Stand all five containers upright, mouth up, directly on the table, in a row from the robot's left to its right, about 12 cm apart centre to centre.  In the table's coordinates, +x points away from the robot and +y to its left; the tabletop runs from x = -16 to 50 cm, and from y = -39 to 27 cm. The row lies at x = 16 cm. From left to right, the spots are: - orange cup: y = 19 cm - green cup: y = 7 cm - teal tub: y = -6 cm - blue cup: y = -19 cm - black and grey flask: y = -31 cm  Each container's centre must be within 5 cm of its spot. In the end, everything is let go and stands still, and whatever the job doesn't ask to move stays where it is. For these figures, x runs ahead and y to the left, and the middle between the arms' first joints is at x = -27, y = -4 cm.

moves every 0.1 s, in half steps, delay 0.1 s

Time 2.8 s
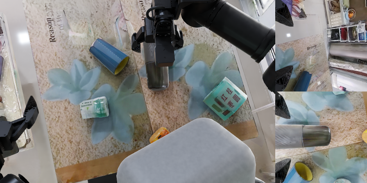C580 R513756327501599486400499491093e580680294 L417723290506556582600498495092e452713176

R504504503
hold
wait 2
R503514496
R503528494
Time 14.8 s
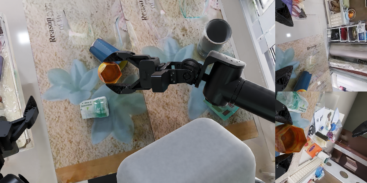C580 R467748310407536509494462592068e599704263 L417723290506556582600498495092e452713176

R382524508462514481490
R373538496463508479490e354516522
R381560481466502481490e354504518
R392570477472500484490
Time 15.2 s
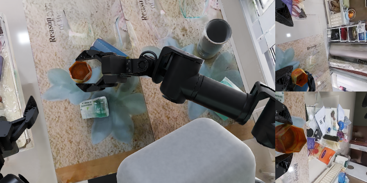C580 R441759309414552502498491600068e573707266 L417723290506556582600498495092e452713176

R426576478480500485490
R447564476487498490490
R476548487493498493490
R491532495e480486515
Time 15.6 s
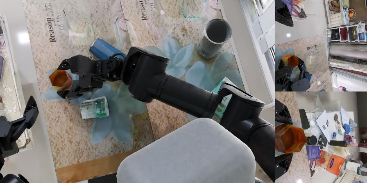C580 R431770305418557497497501600068e557705268 L417723290506556582600498495092e452713176

R496520499e494488517
R502520502
R504516501
R500510500
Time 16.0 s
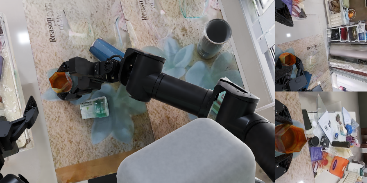C580 R431773306418557497497500600068e555704269 L417723290506556582600498495092e452713176

R502508498
R504508499e503494510
R504508499e505494511
R506508499
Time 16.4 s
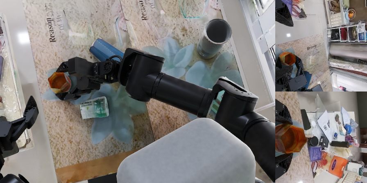C580 R430773305418556497496500600068e555703270 L417723290506556582600498495092e452713176

R506508501
R506508501
R506508501
R506508501
R506508501
R504504501500500500526
R502500502500500500526
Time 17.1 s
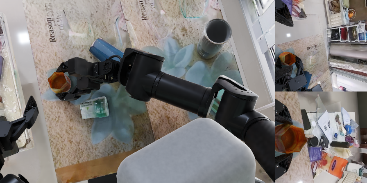C580 R430773306417556497496500600068e555703270 L417723290506556582600498495092e452713176

R506492501500500500523
R504480499500500500512
R512458500e537494521
R518440501e551492527
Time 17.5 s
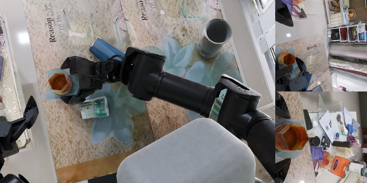C580 R434770306419558497497501600093e562703272 L417723290506556582600498495092e452713176

R539418509504502503500
R551402511503508505500
R576418535505528507500
R594444551507548507500
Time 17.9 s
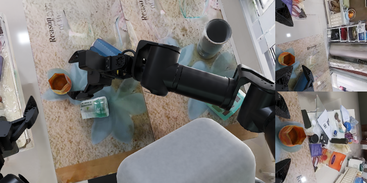C580 R444756311418557507508498600093e575703272 L417723290506556582600498495092e452713176

R610474548505556505500
R612482538505556505500
R617496526501552504500
R619508517497548506500e561528393
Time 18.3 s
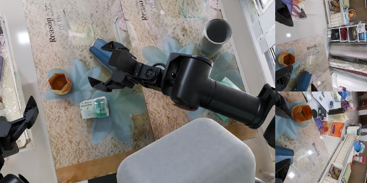C580 R468754321427555542547495588093e591708259 L417723290506556582600498495092e452713176

R603522500495536507500e552518402
R585530488495524507500
R550528491495512503500
R519522497
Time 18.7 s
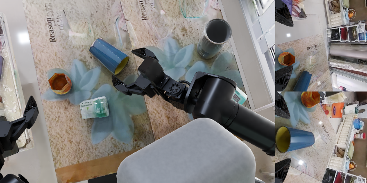C580 R486760320435554553562499578093e600711245 L417723290506556582600498495092e452713176

R500506502
hold
R496494499
R496494499
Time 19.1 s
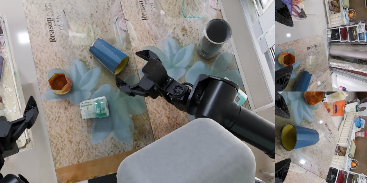C580 R486761320435554553563500578093e600711245 L417723290506556582600498495092e452713176

R496494499
R496492501
R496492501
R496494501
R496494499
R496494499
R498494502
R498494502
R498494502
R498496500
R498496500
R498496500
R498496502
R498496502
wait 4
R487506508
R473514517
R455532532500498500500
R444544543
R450544541
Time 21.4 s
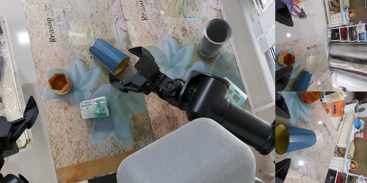C580 R478766326434553553562500578093e593712248 L417723290506556582600498495092e452713176

R459538533
R475528523
R484518514
R495510507500500500460
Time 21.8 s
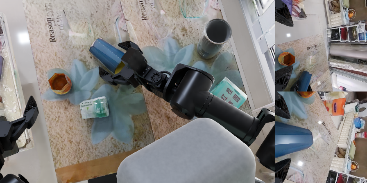C580 R471771331434553553562500578093e585713251 L417723290506556582600498495092e452713176

R497506504500500500460
R502504500500500500460
R500502500500500500460
R500502500500500500460
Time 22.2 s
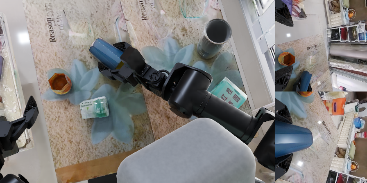C580 R471771332433553553562500578070e584713252 L417723290506556582600498495092e452713176

R502504498498500500460
R502504498498500500460
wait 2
R510492501501496496490
R516480504501494492490
